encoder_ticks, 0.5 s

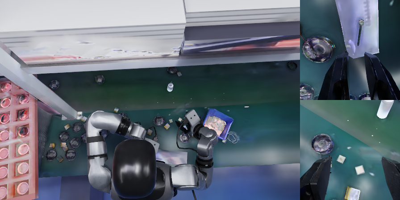R joints -3 -25 -24 -39 -3 62 65, 257 -190 87, 65 49 -58, 58 -81 -3, 63. L joints -113 26 -93 -29 -100 72 1, 134 23 62, -10 3 -99, -93 35 11, 19. Camera 6 -29 1000, 36 -1 -93, -4 -100 0
2018,1759,1774,1603,2017,2749,2793,63,765,2341,985,1722,911,2864,2057,19

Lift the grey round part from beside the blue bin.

2201,1688,1649,1509,2053,2777,2907,64,764,2341,985,1722,911,2864,2057,20
